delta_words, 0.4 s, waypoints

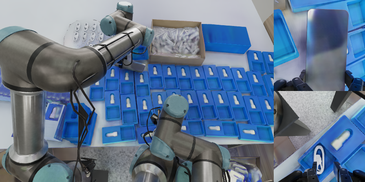R 129 791 188, 0 100 0, -79 0 61, 37. L -71 793 572, -8 94 -32, -26 -33 -91, 77. Camera 849, 1 90 44, 100 -1 0

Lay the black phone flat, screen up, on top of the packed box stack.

R left 32 up 38 away 45 ccw 6 close 1 L left 71 up 93 near 74 tipaway 4 cw 26 tipright 5 close 40
